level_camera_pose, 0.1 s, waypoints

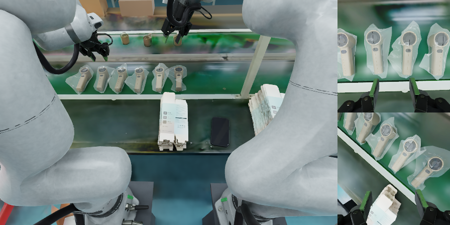R -5 468 759, -42 90 -10, 74 40 54, 72. L -355 531 730, 1 96 27, 100 0 -2, 52. Camera 717, -2 80 59, 100 3 0
R499617440458590490574540554072 L411633432501596527600500498052

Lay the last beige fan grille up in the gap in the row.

R499617440457590491574541554071 L407629428501596529600500498051
